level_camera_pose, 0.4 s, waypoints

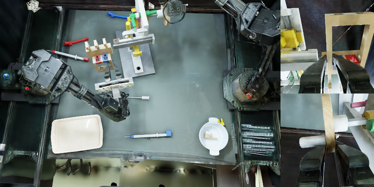R 89 707 567, -4 99 16, -99 -2 -16, 12. L -126 806 358, -20 0 98, -98 1 -20, 9. Camera 972, -1 96 27, 100 1 0
R522677392496599516401498484012 L468701340480500598402501480009

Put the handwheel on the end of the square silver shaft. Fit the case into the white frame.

R517677391495598518401498485000 L468701339480500598402501480000
